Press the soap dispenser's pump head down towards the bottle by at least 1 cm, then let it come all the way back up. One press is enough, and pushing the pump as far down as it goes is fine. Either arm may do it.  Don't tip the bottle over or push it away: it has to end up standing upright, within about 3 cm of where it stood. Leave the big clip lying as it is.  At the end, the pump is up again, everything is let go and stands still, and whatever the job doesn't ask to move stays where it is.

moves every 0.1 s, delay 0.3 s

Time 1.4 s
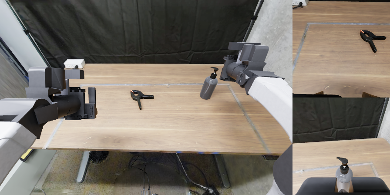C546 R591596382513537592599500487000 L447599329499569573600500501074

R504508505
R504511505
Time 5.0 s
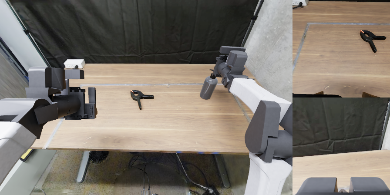C546 R597608408514523596599501485000 L447599329499569573600500501074

R495600466465500505500
R496566476474500503500
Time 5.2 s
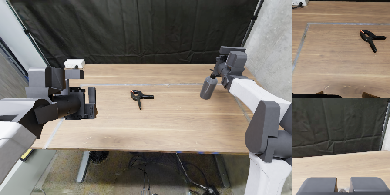C546 R597608408514522596599501485000 L447599329499569573600500501074

R498533487483500502500
R499502493491500501500
R500469500500500499500
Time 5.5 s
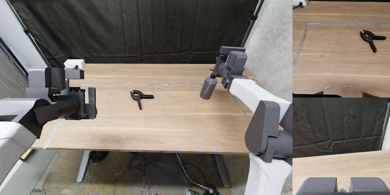C546 R597608408514523596599501485000 L447599329499569573600500501074

R500462500
R500464497498500499500
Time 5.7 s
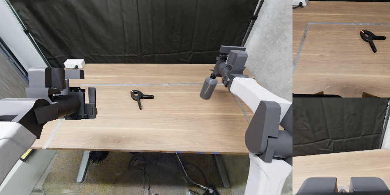C546 R597607408514525596599501485000 L447599329499569573600500501074

R498473488495500500500
R496485480491500501500
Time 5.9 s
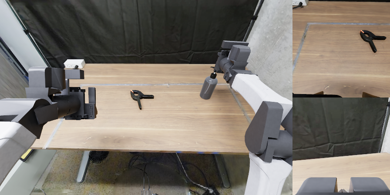C546 R597602408514523596599501485000 L447599329499569573600500501074

R494501463486500502540
R491498449486500502540
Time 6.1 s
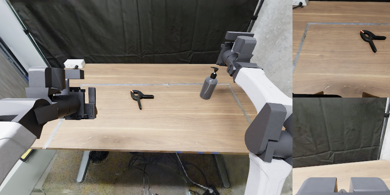C546 R597592409515518597599501485000 L447599329499569573600500501074

R489489437488500501540
R489482433490500501540
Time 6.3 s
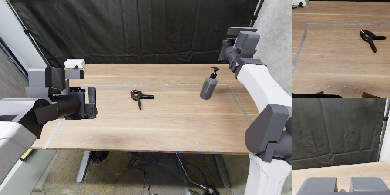C546 R597587409515517597599501485000 L447599329499569573600500501074

R490484442492500500527
R492495451492500501519
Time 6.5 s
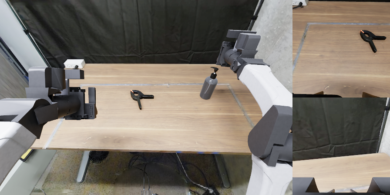C546 R596591401514528595599501485037 L447599329499569573600500501074

R495505471494500500500
R498512487495500500500
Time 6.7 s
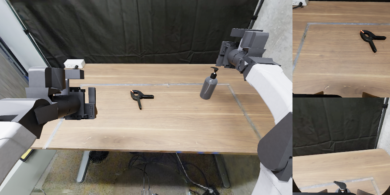C546 R594587392514531594599501485065 L447599329499569573600500501074

R499512494495500500500
R499509494496500500500
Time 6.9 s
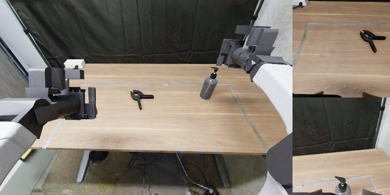C546 R593583388514531594599501485075 L447599329499569573600500501074

R499509494496500500500
R499510494496500500500
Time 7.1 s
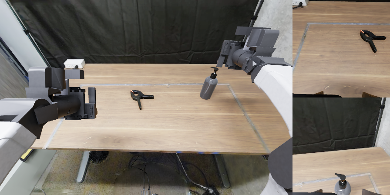C546 R593584386514532594599501485074 L447599329499569573600500501074

R499509494496500500500
R499509494496500500500
R499509494496500500500
R499509494496500500500
R499509494496500500500
R499509495496500500500
R499508495497500500500
R499506496
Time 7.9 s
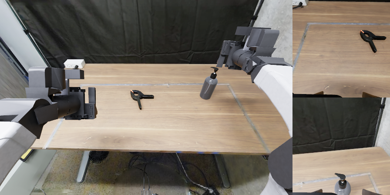C546 R593584385514532594599501485074 L447599329499569573600500501074

R499504497
R499501497
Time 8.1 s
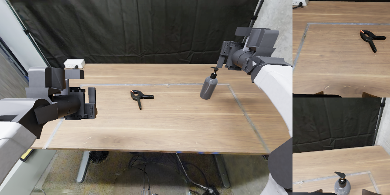C546 R593585385514534593599501484074 L447599329499569573600500501074

R499500498
R499500498
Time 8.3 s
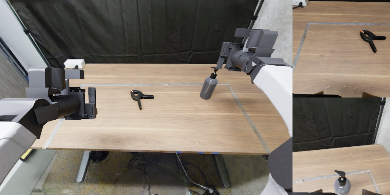C546 R593586385514535593599501484074 L447599329499569573600500501074

R499500498
R499500498
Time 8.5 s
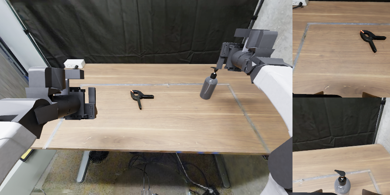C546 R593586385514535593599501484074 L447599329499569573600500501074

R499500498
R499500498
R499500498
R499499498
R499498498
R499496499
R499496499
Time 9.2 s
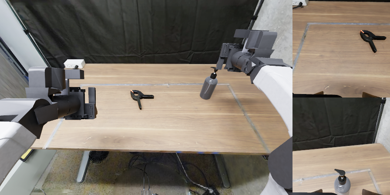C546 R593587385514536592599501484074 L447599329499569573600500501074

R499495499
R499494499
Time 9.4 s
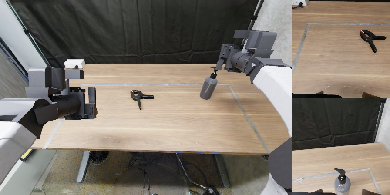C546 R593587384514536592599501484074 L447599329499569573600500501074

R500494499
R500494499
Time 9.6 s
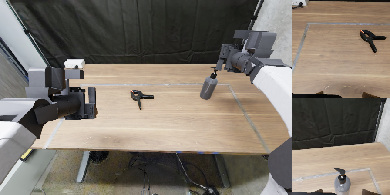C546 R593588384514536592599501484074 L447599329499569573600500501074

R499494499
R499494499
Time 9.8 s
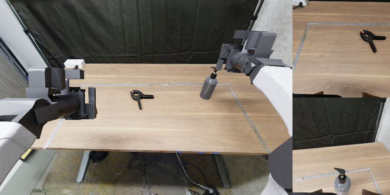C546 R593588384514536592599501484074 L447599329499569573600500501074

R499494499
R500494499
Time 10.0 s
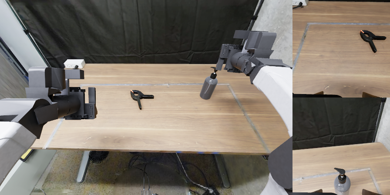C546 R593588384514536592599501484074 L447599329499569573600500501074

R499494499
R499494499
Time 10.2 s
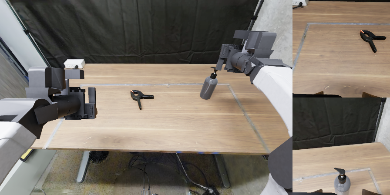C546 R593588384514536592599501484074 L447599329499569573600500501074

R499494499
R500494499
